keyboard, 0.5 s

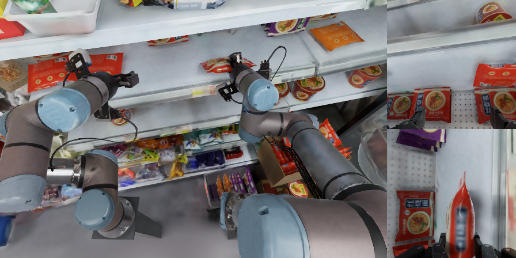R 131 602 609, -16 49 86, 9 87 -48, 39. L -244 498 476, 3 55 84, -100 1 2, 88. Camera 678, -1 87 48, 100 2 0

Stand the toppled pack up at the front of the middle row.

R> a2 r11 w11 i4 j1 z31
